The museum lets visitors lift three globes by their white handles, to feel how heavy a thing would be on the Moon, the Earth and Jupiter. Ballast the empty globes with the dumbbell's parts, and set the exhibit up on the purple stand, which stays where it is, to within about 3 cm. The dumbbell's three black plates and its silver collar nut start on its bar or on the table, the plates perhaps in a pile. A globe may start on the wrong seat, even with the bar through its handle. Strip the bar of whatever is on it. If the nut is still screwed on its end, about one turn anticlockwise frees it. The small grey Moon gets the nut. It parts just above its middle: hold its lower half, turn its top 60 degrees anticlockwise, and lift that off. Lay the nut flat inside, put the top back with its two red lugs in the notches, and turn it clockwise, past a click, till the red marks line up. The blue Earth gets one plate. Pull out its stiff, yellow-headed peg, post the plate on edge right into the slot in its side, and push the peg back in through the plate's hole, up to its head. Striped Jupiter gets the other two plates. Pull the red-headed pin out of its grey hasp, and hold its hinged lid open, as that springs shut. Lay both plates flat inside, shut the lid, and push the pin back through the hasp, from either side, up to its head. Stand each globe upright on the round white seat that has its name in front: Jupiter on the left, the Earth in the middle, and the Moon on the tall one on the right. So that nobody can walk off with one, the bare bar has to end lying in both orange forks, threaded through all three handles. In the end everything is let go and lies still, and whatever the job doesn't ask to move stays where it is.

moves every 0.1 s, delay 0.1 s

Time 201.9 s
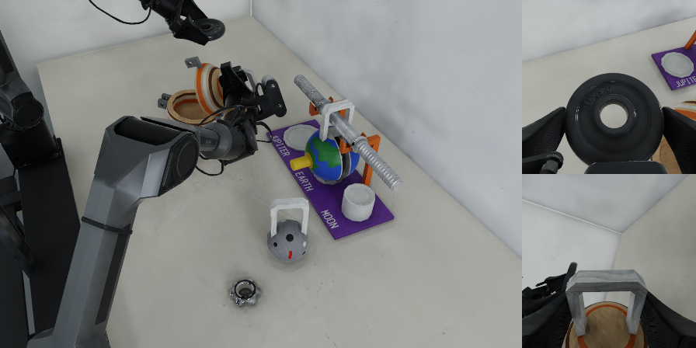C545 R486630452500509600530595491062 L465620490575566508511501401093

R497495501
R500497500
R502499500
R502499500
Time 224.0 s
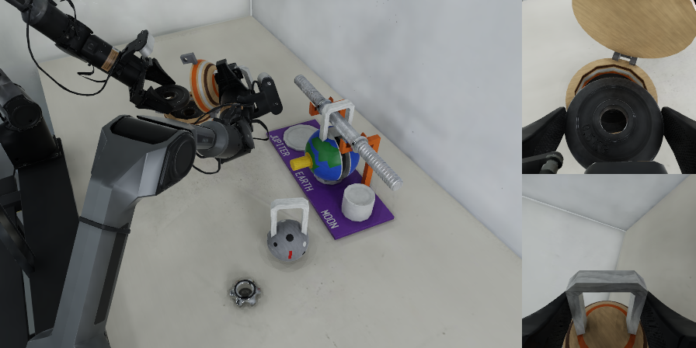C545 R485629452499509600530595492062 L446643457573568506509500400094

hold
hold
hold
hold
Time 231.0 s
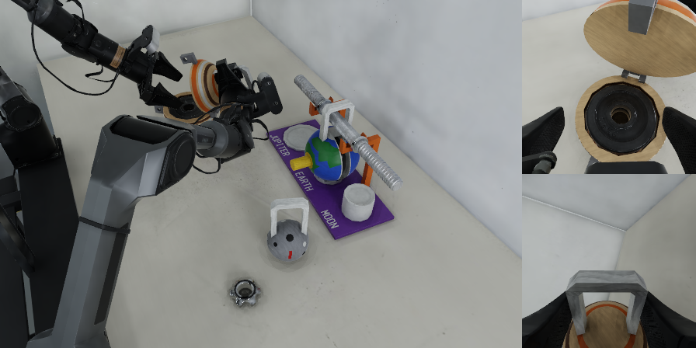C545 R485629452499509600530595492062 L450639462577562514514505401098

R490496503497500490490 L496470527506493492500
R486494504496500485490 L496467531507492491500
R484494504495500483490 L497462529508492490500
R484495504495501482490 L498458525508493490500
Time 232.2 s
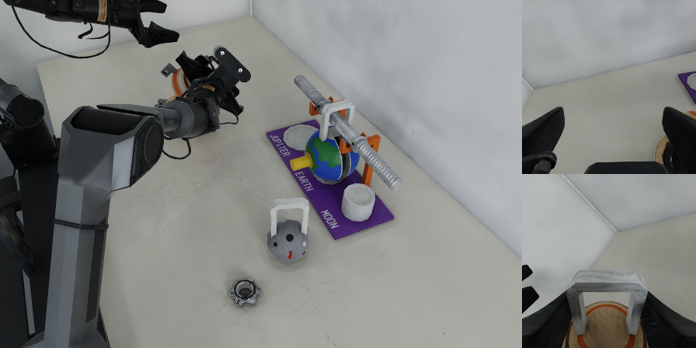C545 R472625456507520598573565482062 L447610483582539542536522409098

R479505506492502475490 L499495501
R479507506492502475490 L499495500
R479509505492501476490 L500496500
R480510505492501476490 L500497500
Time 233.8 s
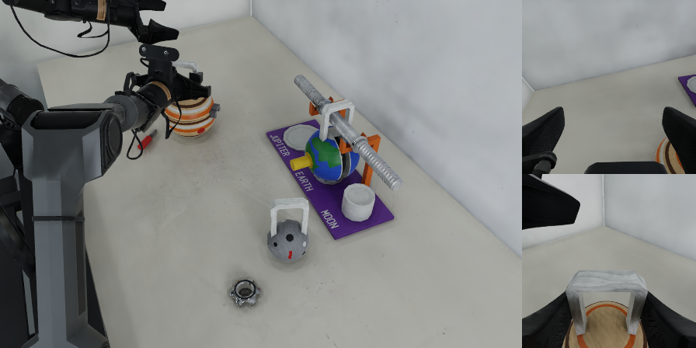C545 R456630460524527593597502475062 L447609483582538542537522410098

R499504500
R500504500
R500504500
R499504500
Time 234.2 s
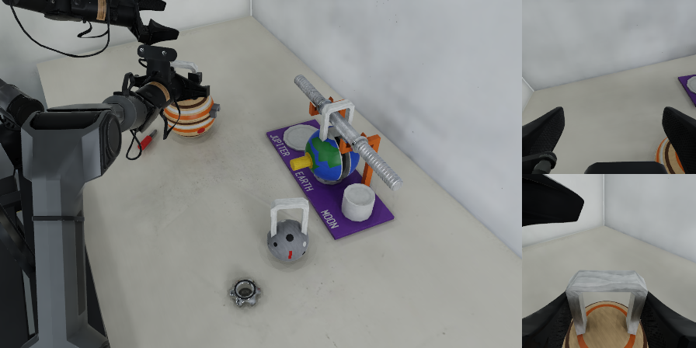C545 R455630460524527593597501475062 L447609483582538542537522410098

R500504500
R500503500
R501503500
R501502500
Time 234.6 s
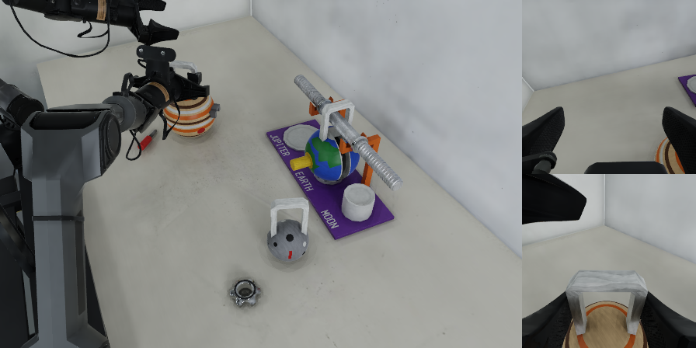C545 R455630460524527593597500475062 L447609483582538542537522410098

R500502500
R501502500
R500502500
hold
R501502499
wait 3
R500502500499500500529
R500502500500500500529
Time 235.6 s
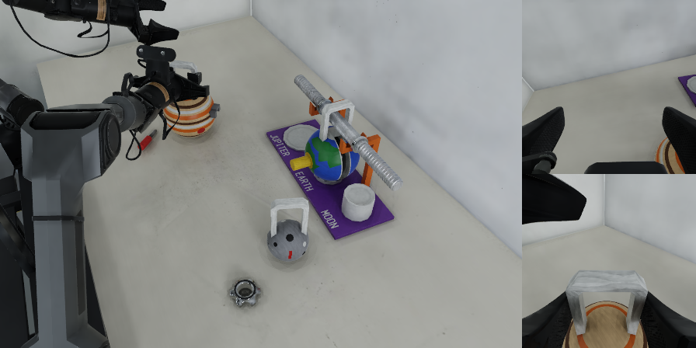C545 R455630460524527593597500475064 L447609483582538542537522410098

R500502500500500500523
R497500500
R495498500
R495498500
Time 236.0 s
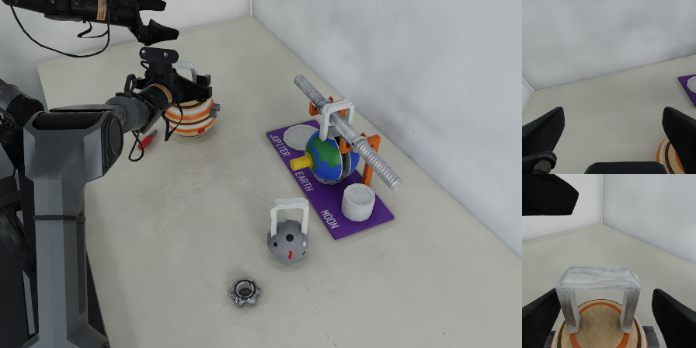C545 R457632460525528593597499474089 L447609483582538542537522410098

R496497500
R497497500
R498497500
R498497501
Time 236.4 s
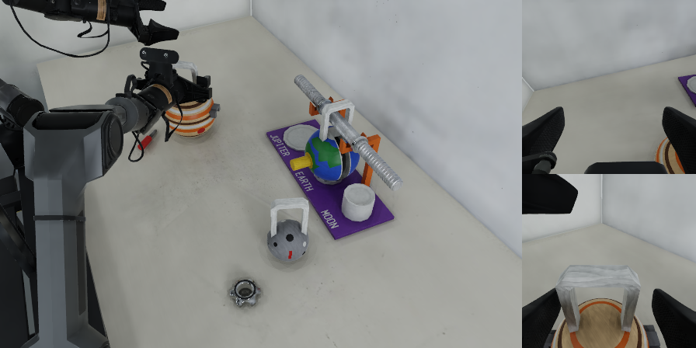C545 R457632460525528593597499474089 L447609483582538542537522410098

R498498501
R495494486 L505502493501499502500
R492491472 L510504486502499505500
R491490470 L510506486503498506500
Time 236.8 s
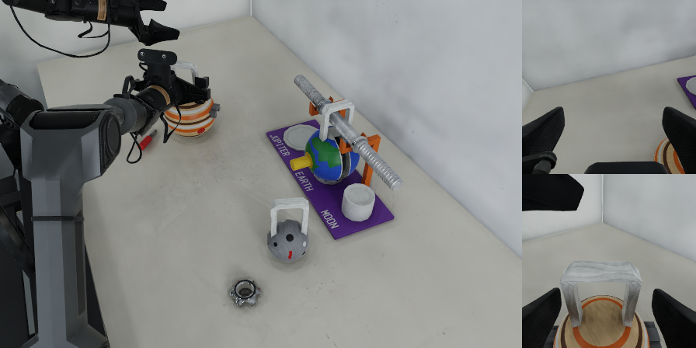C545 R455632456525528593597499474089 L449609481582538542536523410098

R485499475498500501500 L507507487502497508500
R479512478494500502500 L505506487501497509500
R478519481493500503500 L504504488500498509500
R477525482491501503500 L502503488500499509500
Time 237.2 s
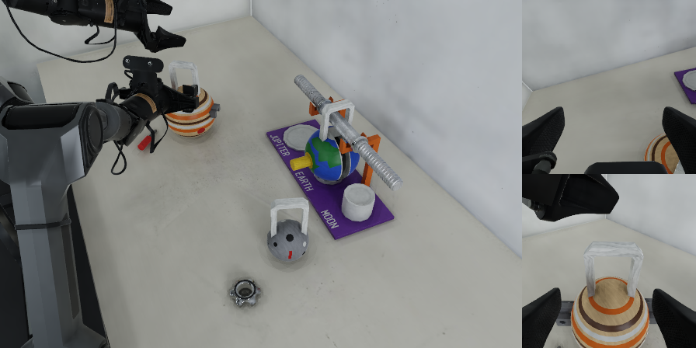C545 R449633448524532592597499475089 L452610476578543545535528411098

R477527484491502503500 L501502488499500510500
R476529484490502503500 L501502487498500510500
R484521488493501502500 L499502492498501508500
R484524488492501502500 L498503491497502509500
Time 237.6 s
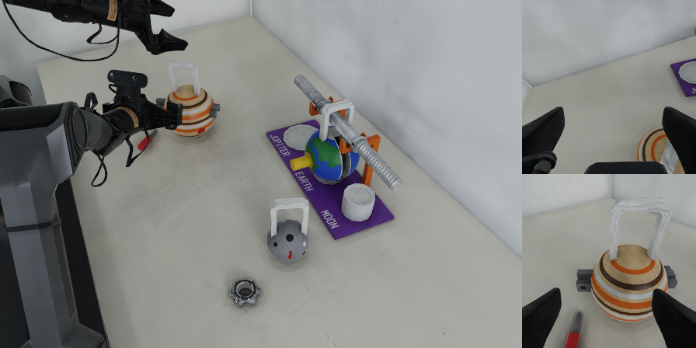C545 R441640444523540589597500475089 L453609473575549545534530411098

R480529486491501502500 L498503489496504510500
R476535483489502503500 L499503485496505511500
R482529486491501502500 L499504488497505508500
R482530486491501502460 L497504489496505508500
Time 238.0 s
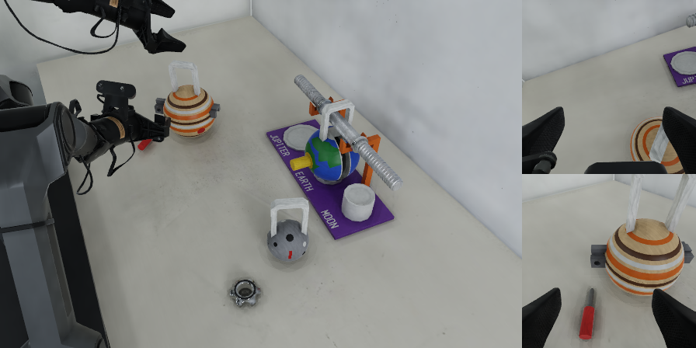C545 R433647439523549584597500474089 L452609470571558540528530409098

R481530485491501502460 L497503490496506508500
R481531484490501502462 L496503490495506508500
R482529485491501502481 L496503491495505508500
R489521490493500501493 L495504489493508509460
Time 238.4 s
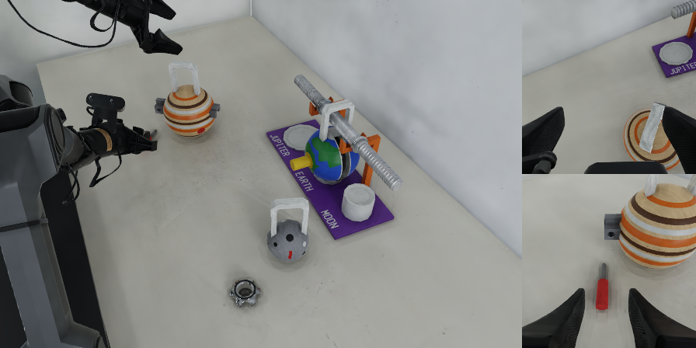C545 R427654435522555580596500473037 L452609467570564533520528406098

R496514494496500501500 L494505487491512511460
R500510497497500500500 L493508486489516512460
R500509498 L493511485487518511475
R500508498 L492513486487519509488
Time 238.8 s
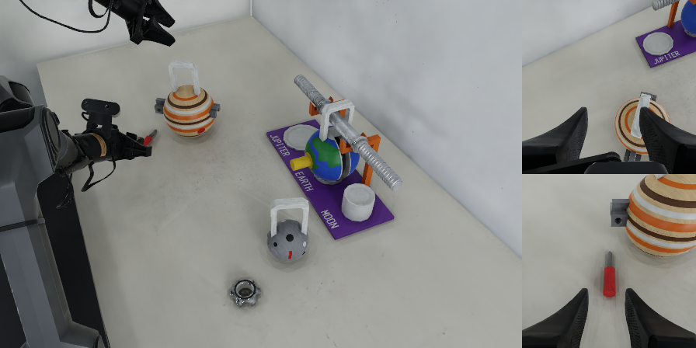C545 R426656434522557579596500473036 L450608465567571521508521403047

R501508498 L492512487488518507500
R500506499 L494511489490515506500
R500504499 L494510490490514505500
R499502499 L494510491490514504500
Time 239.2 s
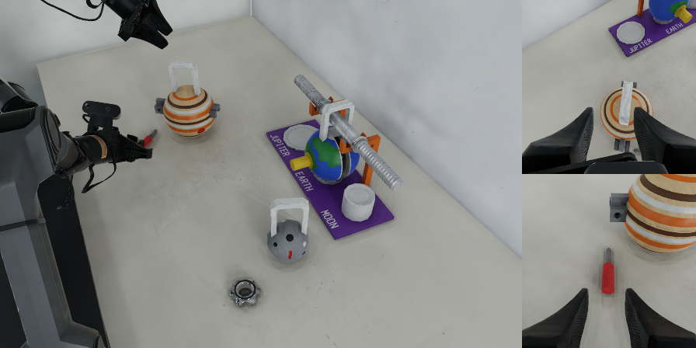C545 R426657433523558579596499473036 L448610462564577502490511401040

L493511491490514503500
L495509492492511502500
L497507493494507502500
L499504494496504502500
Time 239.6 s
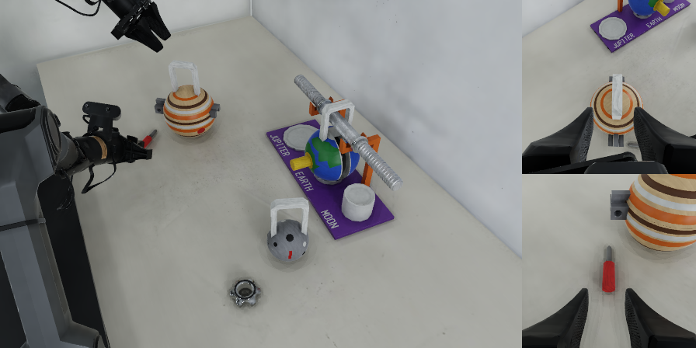C545 R426658433522558578596499473036 L446612461562578490479504402040

L500504495497502502500
L500505495497502502500
L499505495497502502500
L499504496497501501500
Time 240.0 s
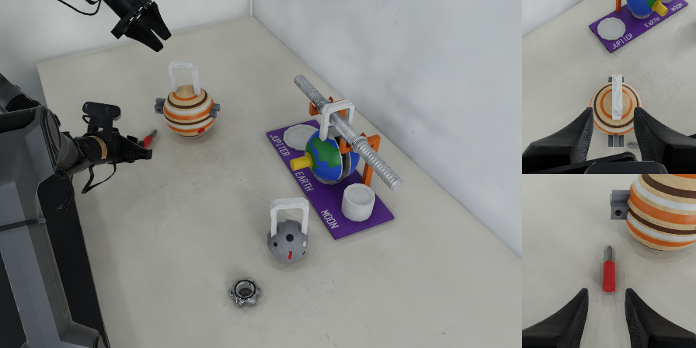C545 R426658433522558578596499473036 L446612461562578488478503403040

L499503497
L500502498
L500502499
L499502499
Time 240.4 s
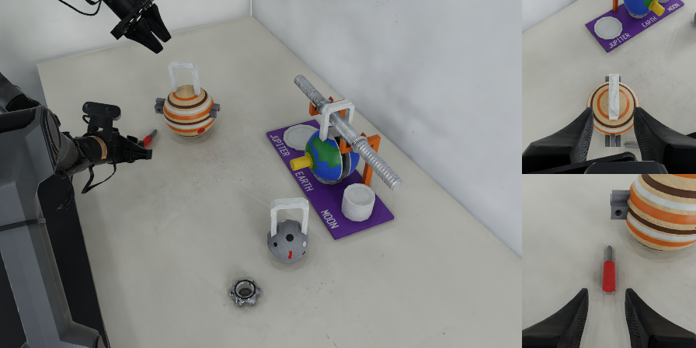C545 R426658433522558578596499473036 L446612461561578487477502403040

hold
hold
hold
hold
hold
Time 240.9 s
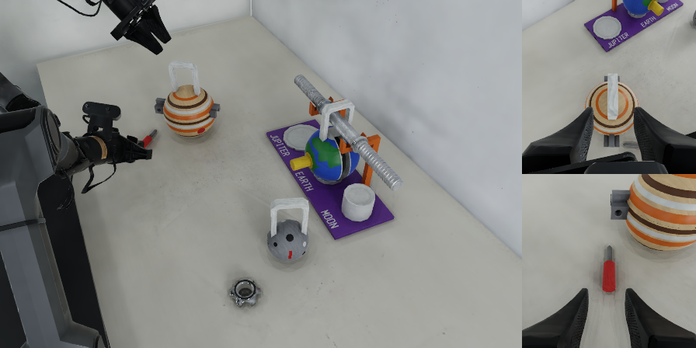C545 R426658433522558578596499473036 L446613460561578486477501403040

hold
R505506511 L507508497
R508512520500501500500 L513515495
R510514525 L517519494500499500500
R510512521500502500500 L516516498
R507509517 L514514499
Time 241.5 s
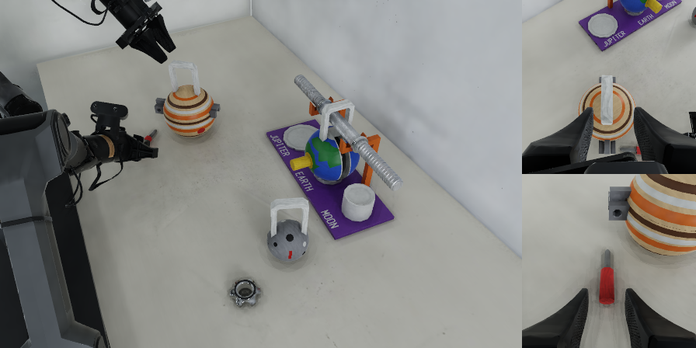C545 R428662439523559578596499472036 L449618458560578485476499403040

R504507513 L513512500
R503505511 L512510500
R502504509 L510508501
R502503508 L508506501
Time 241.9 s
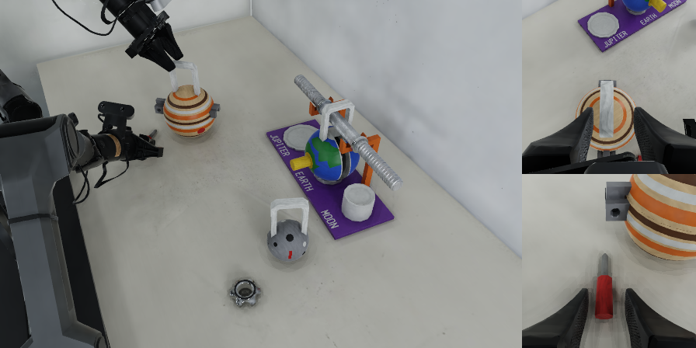C545 R429664442523559577596499472036 L452622457560578485477499403040

R501501506 L508506501
R501500504 L508507501
R501500503 L508507501
R501500503 L506506501
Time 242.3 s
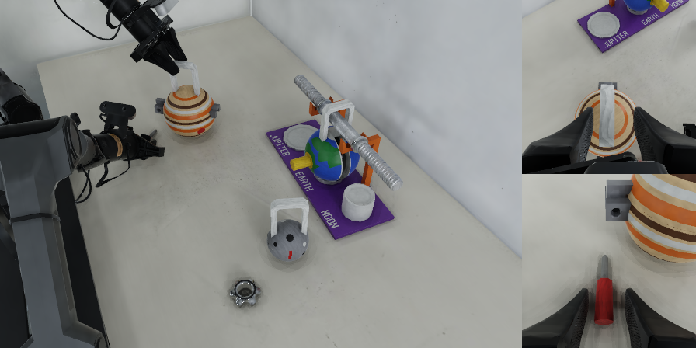C545 R430665443523559577596499472036 L454624457561578485477499403040

R501500503 L505503501
R501499503 L504501501
R500499502501500500464 L503500501
R500500501500500500464 L503500502
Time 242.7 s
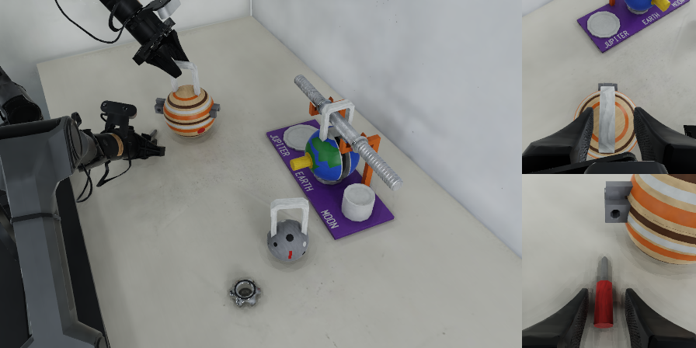C545 R430665444524559578596500471020 L455625457561578485477499403040

R500500500500500500480 L502500502
R500500500500499500485 L502500502
R500500500500500500485
R500500500500500500485
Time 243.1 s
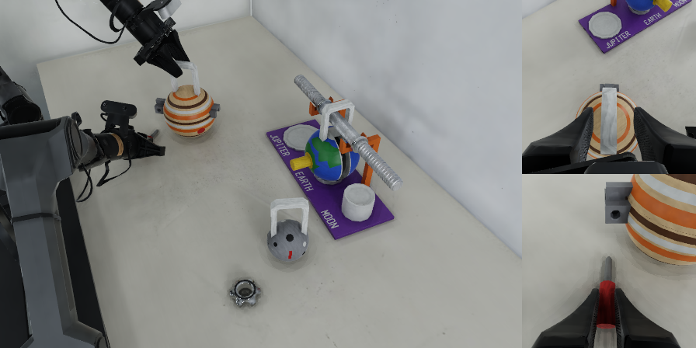C545 R430665444523559578596500471015 L455625457561578486478500403040

L500500500500499500460
L500500500500499500460
L500500500500500500476
L499500498500501500487
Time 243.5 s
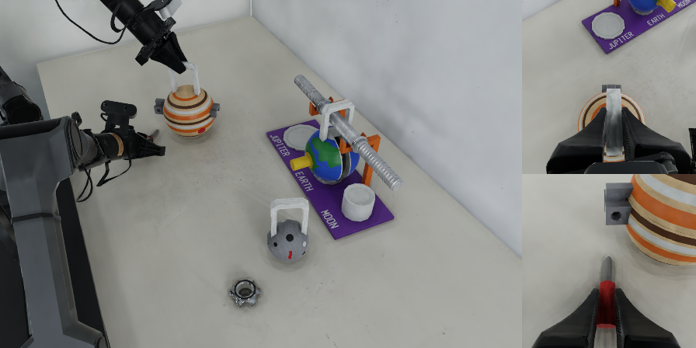C545 R430665444523559578596500471015 L455625458561578487479501402014

L499500498500501501487
L499500498500501500487
hold
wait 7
R500488496
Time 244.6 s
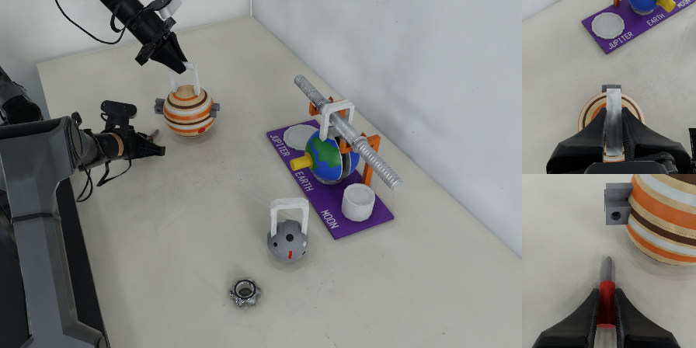C545 R430665444523559578596500471015 L455625458561578487479501402014

R501475493500499500490
R503475484501496500490
R505479479502495500490
R505487482502496500490
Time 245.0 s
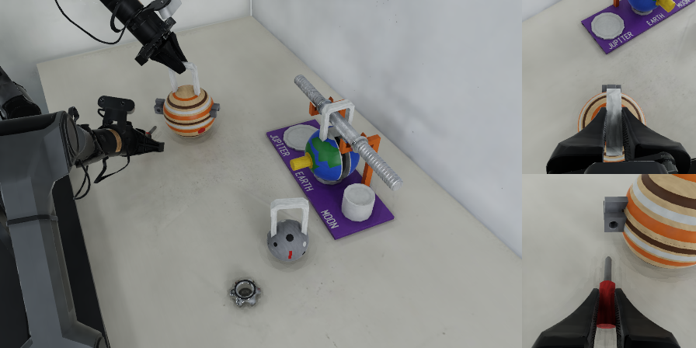C545 R430660440522559578596499474015 L455625458562578487479501402014

R501486487507497498490
R497481491513498497490
R498481499512499498490
R500483506509500498490
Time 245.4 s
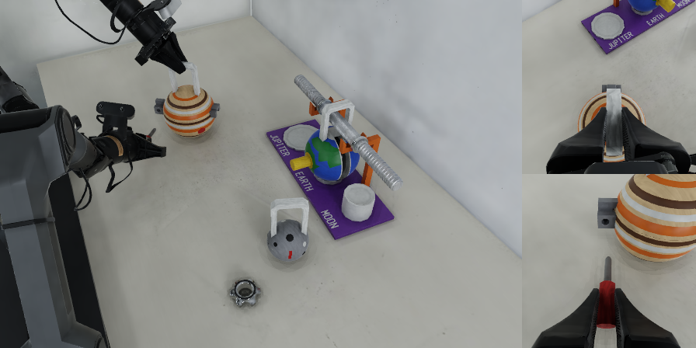C545 R432657435520553583597500477015 L455625458562578487479501402014

R501487509505500498490
R503489510504501499490
R503491511504501499490
R504494509
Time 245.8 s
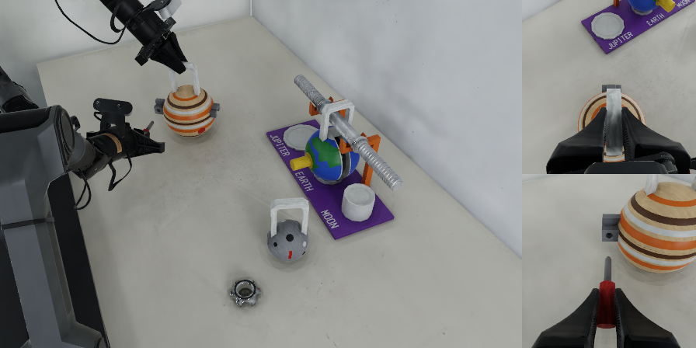C545 R431654438519550585597501477015 L455625458562578487479501402014

R504497506
R503497503
R502497502
R502498502
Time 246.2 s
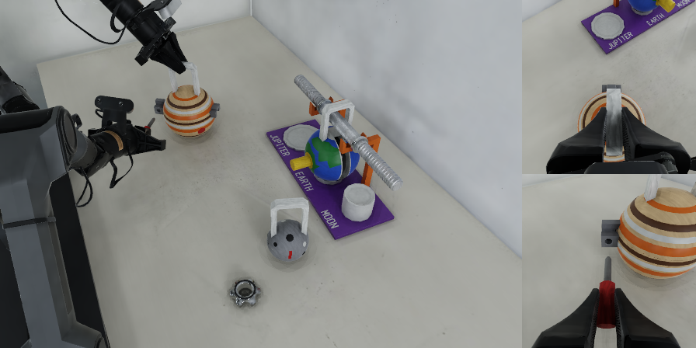C545 R431654439520549585597501477015 L455625458562578487479501402014

R502497502
R502498501
R502498501
R501498501
R501498501
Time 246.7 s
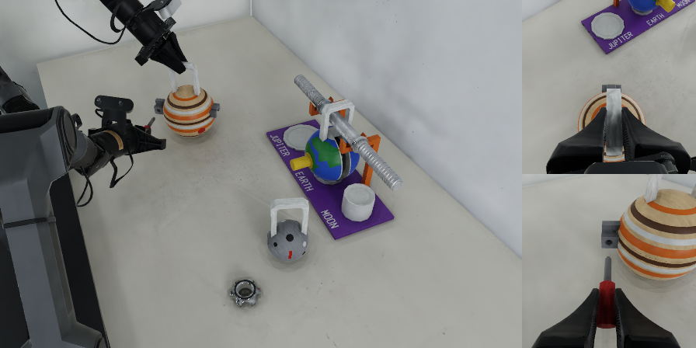C545 R432654440520549585597500477015 L455625458562578487479501402014

hold
hold
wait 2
R501500503
R502500506
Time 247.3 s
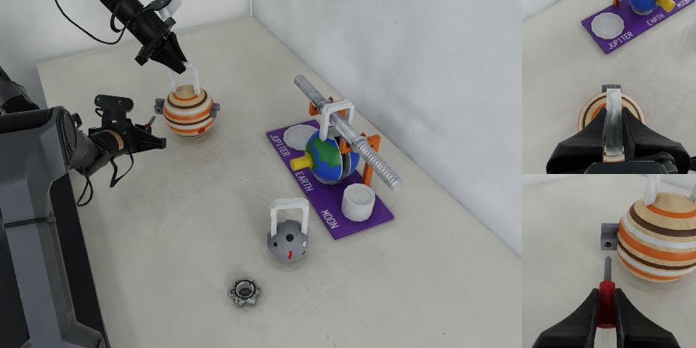C545 R432653440520548585597500477015 L455625458562578487479501402014

R502500508499501500490
R502501508
R500502508
R499504507
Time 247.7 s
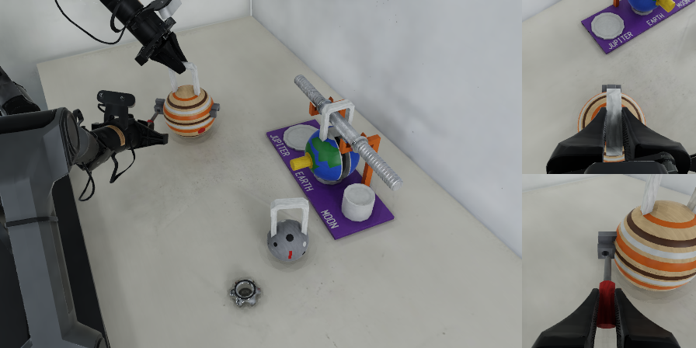C545 R433652443522547585597499475015 L455625458562578487479501402014

R499504505498500501490
R498504502
R497503500
R497503499
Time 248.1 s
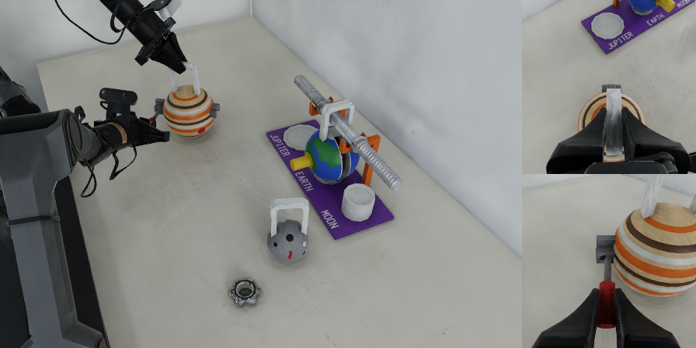C545 R434653445523547585597499474015 L455625458562578487479501402014

R496503500
R496503500
R497502500
R498502499
